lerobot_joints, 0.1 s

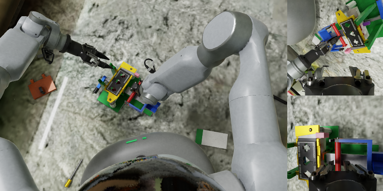R joints 27 79 -120 92 -152 19 3, 409 -25 132, 24 24 -94, -65 -68 -34, 23. L joints -19 -65 95 -43 97 -13 -75, 506 57 304, -32 -74 -59, 80 12 -59, 66. Camera 115 -5 1261, 24 -5 -97, -20 -98 0
{"right_j1.pos": 27.5, "right_j2.pos": 79.1, "right_j3.pos": -119.5, "right_j4.pos": 91.9, "right_j5.pos": -152.0, "right_j6.pos": 19.3, "right_j7.pos": 2.7, "right_grip.pos": 24, "left_j1.pos": -19.0, "left_j2.pos": -65.0, "left_j3.pos": 95.2, "left_j4.pos": -42.8, "left_j5.pos": 97.3, "left_j6.pos": -13.0, "left_j7.pos": -74.6, "left_grip.pos": 68}

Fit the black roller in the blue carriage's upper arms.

{"right_j1.pos": 29.3, "right_j2.pos": 78.1, "right_j3.pos": -119.6, "right_j4.pos": 94.3, "right_j5.pos": -151.9, "right_j6.pos": 19.8, "right_j7.pos": 2.8, "right_grip.pos": 24, "left_j1.pos": -19.0, "left_j2.pos": -65.0, "left_j3.pos": 95.2, "left_j4.pos": -42.8, "left_j5.pos": 97.3, "left_j6.pos": -13.0, "left_j7.pos": -74.6, "left_grip.pos": 68}
